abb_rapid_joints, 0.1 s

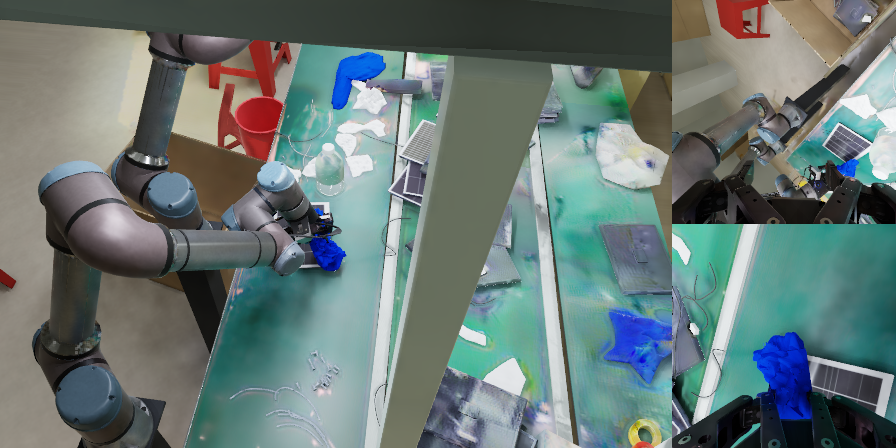R joints 136 -66 106 -148 -97 -64, 378 269 90, 29 14 -95, -90 -30 -32, 33. L joints 149 -56 43 -20 -101 123, 164 701 398, -26 -81 -53, 73 19 -65, 87. Camera 543 -616 1320, -8 61 -79, 99 13 0
T_ROB_R: MoveAbsJ [136.1,-65.5,106.1,-148.2,-96.7,-63.5], vmax, fine, tool0;
T_ROB_R: g_MoveTo 33.4;
T_ROB_L: MoveAbsJ [149.0,-56.1,42.9,-20.0,-100.9,123.3], vmax, fine, tool0;
T_ROB_L: g_MoveTo 86.7;

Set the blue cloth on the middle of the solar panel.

T_ROB_R: MoveAbsJ [136.1,-64.5,105.5,-151.4,-96.5,-73.1], vmax, fine, tool0;
T_ROB_R: g_MoveTo 0.2;
T_ROB_L: g_MoveTo 87.5;
